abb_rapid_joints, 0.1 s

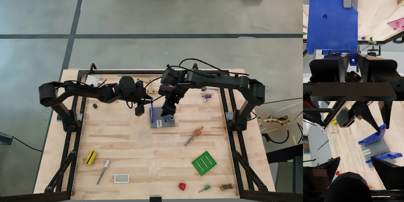R joints -17 101 86 -52 -30 14, 33 -45 190, -38 47 -80, 80 -27 -54, 80. L joints 20 95 47 17 14 8, 111 21 138, 5 -87 -49, 100 6 -1, 15. Camera -302 28 1027, 42 -1 -91, 0 -100 1
T_ROB_R: MoveAbsJ [-16.8,101.2,85.7,-51.6,-30.2,13.9], vmax, fine, tool0;
T_ROB_R: g_MoveTo 79.8;
T_ROB_L: MoveAbsJ [20.1,94.8,46.7,16.9,14.3,7.6], vmax, fine, tool0;
T_ROB_L: g_MoveTo 14.6;

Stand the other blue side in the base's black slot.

T_ROB_L: MoveAbsJ [20.1,94.9,46.5,17.2,14.3,7.6], vmax, fine, tool0;
T_ROB_L: g_MoveTo 28.9;
